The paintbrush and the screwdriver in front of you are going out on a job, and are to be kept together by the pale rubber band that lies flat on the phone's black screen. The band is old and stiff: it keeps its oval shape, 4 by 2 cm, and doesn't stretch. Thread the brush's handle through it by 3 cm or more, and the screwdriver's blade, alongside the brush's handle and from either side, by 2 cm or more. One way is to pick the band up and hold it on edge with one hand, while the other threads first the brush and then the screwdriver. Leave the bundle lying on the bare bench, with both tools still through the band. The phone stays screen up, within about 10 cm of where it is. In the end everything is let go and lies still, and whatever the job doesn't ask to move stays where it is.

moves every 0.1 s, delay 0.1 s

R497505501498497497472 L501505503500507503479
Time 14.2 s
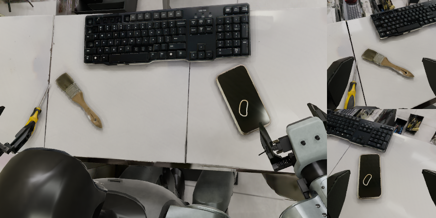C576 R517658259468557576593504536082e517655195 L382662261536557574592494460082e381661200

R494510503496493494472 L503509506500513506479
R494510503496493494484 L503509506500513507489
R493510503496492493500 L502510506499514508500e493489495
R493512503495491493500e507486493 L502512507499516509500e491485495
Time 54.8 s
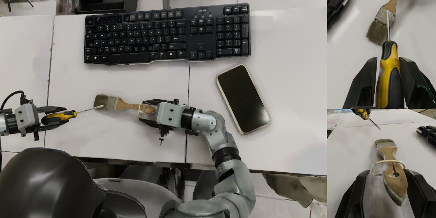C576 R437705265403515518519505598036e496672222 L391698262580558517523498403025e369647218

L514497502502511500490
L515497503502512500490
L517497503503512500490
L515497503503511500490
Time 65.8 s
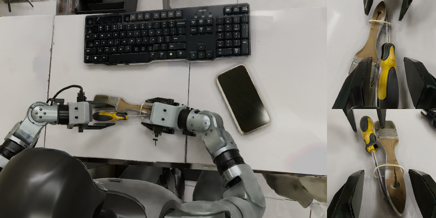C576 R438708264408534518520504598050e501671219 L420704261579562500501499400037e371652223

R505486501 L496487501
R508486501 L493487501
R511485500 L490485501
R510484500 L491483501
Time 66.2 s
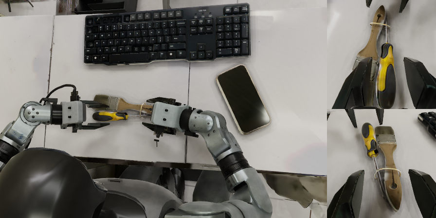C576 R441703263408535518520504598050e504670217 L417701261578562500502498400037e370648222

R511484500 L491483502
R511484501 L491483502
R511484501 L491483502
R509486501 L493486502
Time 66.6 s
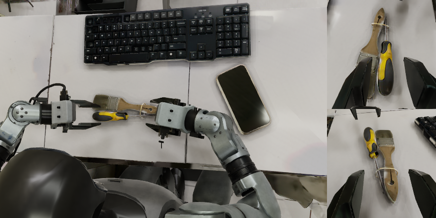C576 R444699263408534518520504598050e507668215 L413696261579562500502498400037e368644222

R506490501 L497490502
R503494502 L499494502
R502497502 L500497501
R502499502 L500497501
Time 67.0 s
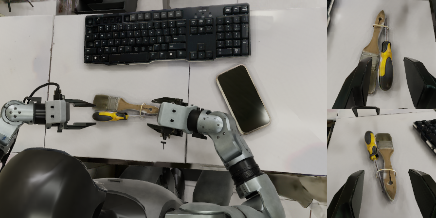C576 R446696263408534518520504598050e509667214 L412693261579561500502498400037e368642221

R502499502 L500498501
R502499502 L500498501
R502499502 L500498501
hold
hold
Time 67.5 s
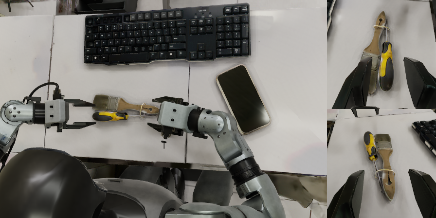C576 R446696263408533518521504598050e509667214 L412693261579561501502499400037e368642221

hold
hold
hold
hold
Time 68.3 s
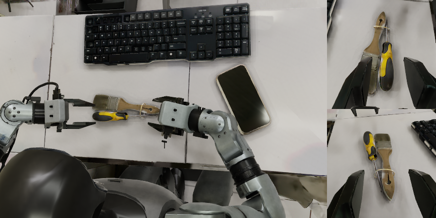C576 R446696263408533518521504598050e509667214 L412693261579561501502499400037e368641221

hold
hold
hold
hold
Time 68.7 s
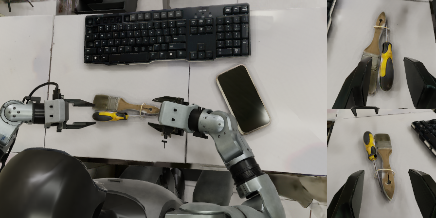C576 R446696263408533518521504598050e509667214 L412693261579561501502499400037e368641221

done
